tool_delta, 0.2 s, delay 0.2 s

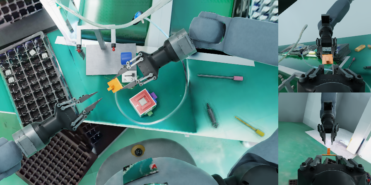R -62 843 184, -85 29 -45, -52 -28 81, 35. L -122 835 143, 79 21 58, 51 32 -80, 21. Camera 1129, 0 98 18, 100 0 0

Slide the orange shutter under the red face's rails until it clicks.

R499501500500500500489 L502498499500499495499
